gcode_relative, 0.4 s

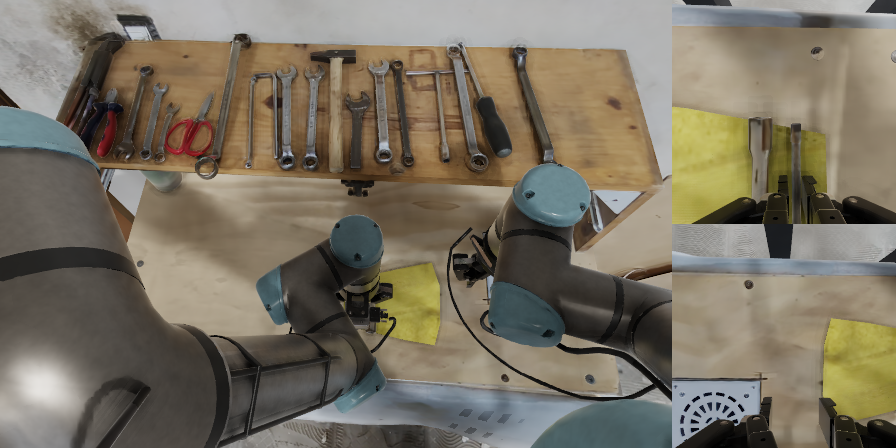R 432 -270 154, 1 0 -100, -2 100 0, 42. L 417 -50 24, 0 1 -100, -3 100 1, 15. Camera 171 -71 893, 43 8 -90, 9 -100 -5

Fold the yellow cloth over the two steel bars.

T1 G91 G1 X0.0 Y0.0 Z0.0 A0.0 B0.0 C0.0 S41.9
T2 G91 G1 X-1.5 Y13.1 Z72.4 A0.0 B0.0 C0.0 S55.1
